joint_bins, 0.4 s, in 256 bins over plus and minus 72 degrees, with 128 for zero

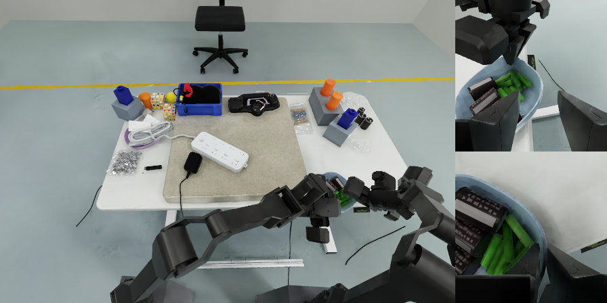R joints -39 104 67 -36 -22 -11, 339 -434 39, 44 14 -89, -33 -89 -30, 3. L joints -60 126 91 4 15 33, 267 -301 103, 19 -85 -50, -94 0 -35, 31. Camera 9 11 733, 58 1 -81, 5 -100 2

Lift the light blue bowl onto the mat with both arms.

128 128 129 127 128 127 0 127 133 132 130 127 127 96
